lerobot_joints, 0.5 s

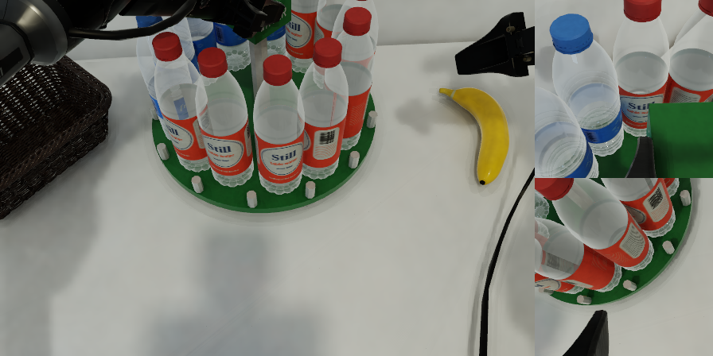R joints -13 84 -69 43 67 -46, 349 -225 251, 43 52 -73, 43 -83 -34, 100. L joints -24 107 -89 -43 29 55, 472 35 246, 59 -59 -56, -72 -69 -3, 65. Camera -8 10 587, 54 3 -84, -1 -100 -4
{"right_j1.pos": -12.6, "right_j2.pos": 83.7, "right_j3.pos": -69.2, "right_j4.pos": 42.6, "right_j5.pos": 67.1, "right_j6.pos": -45.8, "right_grip.pos": 100, "left_j1.pos": -24.2, "left_j2.pos": 107.1, "left_j3.pos": -89.2, "left_j4.pos": -43.5, "left_j5.pos": 28.8, "left_j6.pos": 54.6, "left_grip.pos": 65}

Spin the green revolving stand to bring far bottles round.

{"right_j1.pos": -12.6, "right_j2.pos": 83.7, "right_j3.pos": -69.2, "right_j4.pos": 42.6, "right_j5.pos": 67.1, "right_j6.pos": -45.8, "right_grip.pos": 100, "left_j1.pos": -16.7, "left_j2.pos": 117.4, "left_j3.pos": -104.4, "left_j4.pos": -55.0, "left_j5.pos": 55.2, "left_j6.pos": 76.3, "left_grip.pos": 54}
